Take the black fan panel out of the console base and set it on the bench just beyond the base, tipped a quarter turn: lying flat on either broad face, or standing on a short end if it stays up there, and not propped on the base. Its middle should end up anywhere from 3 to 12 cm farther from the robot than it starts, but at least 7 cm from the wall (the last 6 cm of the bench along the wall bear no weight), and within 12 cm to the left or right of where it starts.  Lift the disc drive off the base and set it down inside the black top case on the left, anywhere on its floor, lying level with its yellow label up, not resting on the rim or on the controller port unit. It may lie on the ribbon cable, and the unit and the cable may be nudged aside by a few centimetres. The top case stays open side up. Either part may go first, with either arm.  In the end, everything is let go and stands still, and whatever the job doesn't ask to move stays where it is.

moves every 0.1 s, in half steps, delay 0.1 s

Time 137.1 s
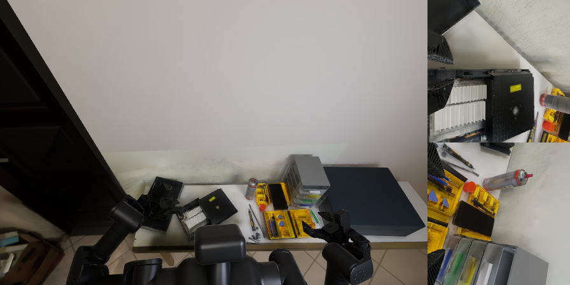C548 R611740348466558574591501541095e602751251 L457761369557574535552500415025e383732285

L504498499
hold
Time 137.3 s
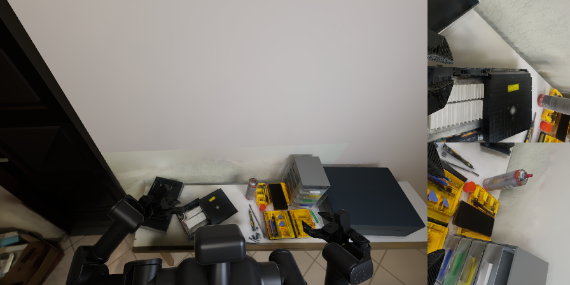C548 R611740348466558574591501541095e602751251 L458761369557574536553500415025e383731285

hold
hold
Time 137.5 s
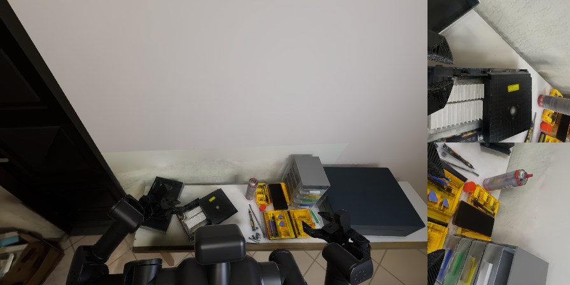C548 R611740348466558574591501541095e602751251 L458761369557574536553500415025e383732286

hold
L518510512
L535520524
L544524528500498500500
